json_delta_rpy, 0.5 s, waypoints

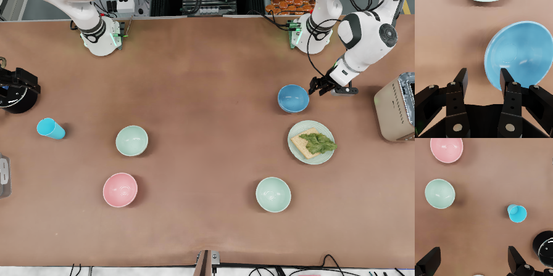R 516 -498 444, -10 -1 -99, 11 -99 0, 89. L 335 472 112, -1 -22 -98, 3 -98 22, 46. Camera 854 31 1052, -32 -2 -95, -1 100 -2

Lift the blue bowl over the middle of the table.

{"left": {"position": {"x": 1.0, "y": -16.7, "z": -64.9}, "rotation": {"roll": -0.5, "pitch": -0.4, "yaw": -0.4}}}
